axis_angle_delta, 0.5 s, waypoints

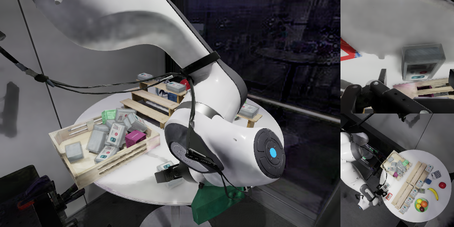R 485 -198 33, 13 69 -72, -96 26 8, 83. Camera 200 -490 453, 60 64 -49, 73 -69 -1

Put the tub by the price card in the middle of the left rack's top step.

position: -0.9 0.0 3.2; rotation: -0.36 0.53 -0.77 40.6; gripper: 8.4
